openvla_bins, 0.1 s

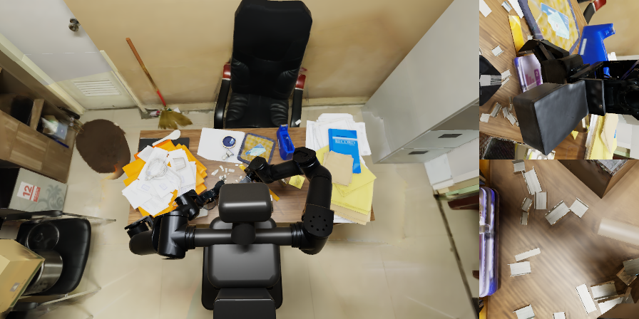R 91 118 1440, 4 32 95, -72 -65 25, 106. L -23 152 1348, 77 -25 59, 50 81 -30, 0. Camera 1388, 0 -35 -94

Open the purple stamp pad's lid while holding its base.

127 130 127 125 126 129 255 128 128 128 128 128 128 0
